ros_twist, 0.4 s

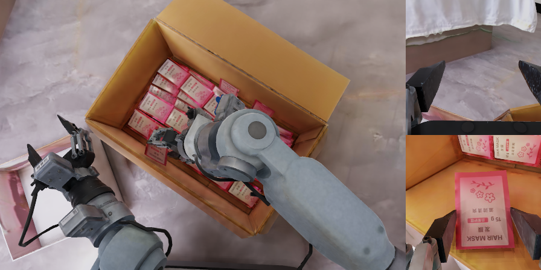R 337 156 185, -1 64 -77, -45 -69 -57, 59. L 359 344 329, 68 69 -25, 71 -70 1, 78. Camera 302 -1 871, 10 8 -99, 1 -100 -8

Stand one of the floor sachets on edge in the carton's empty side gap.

right_twist: {linear: {x: -0.030, y: 0.035, z: -0.042}, angular: {x: 0.00, y: 0.00, z: 0.00}}
right_gripper: {position: 0.056}
left_twist: {linear: {x: 0.000, y: 0.000, z: 0.000}, angular: {x: 0.00, y: 0.00, z: 0.00}}
left_gripper: {position: 0.079}
